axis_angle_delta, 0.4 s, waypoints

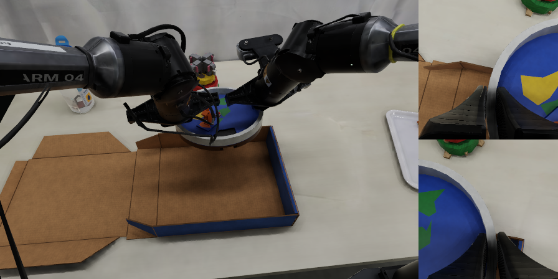R 359 -96 157, 49 8 -87, 18 -98 1, 9. L 328 80 158, 47 6 -88, 17 -99 3, 9. Camera -49 37 548, 63 -4 -78, -9 -100 -2

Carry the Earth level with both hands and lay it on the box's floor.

right position: -7.9 -0.3 -4.8; rotation: -0.06 0.53 0.84 10.0; gripper: 0.0
left position: -10.4 -0.6 -4.2; rotation: 0.10 0.46 0.88 10.1; gripper: 0.0
